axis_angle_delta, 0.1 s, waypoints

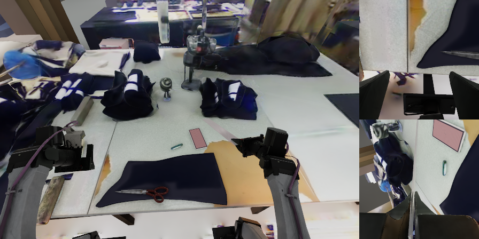R 328 -320 286, 84 10 -54, -54 -6 -84, 2. L 269 354 251, 47 1 -88, 0 -100 -1, 84. Camera -48 -41 853, 68 -5 -73, -8 -100 -1

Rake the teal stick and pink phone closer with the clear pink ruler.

right position: -3.2 -8.3 -3.2; rotation: 0.01 -0.29 0.96 10.8; gripper: 0.0
left position: 0.0 -0.1 -0.1; rotation: -0.28 -0.94 0.20 0.1; gripper: 8.5
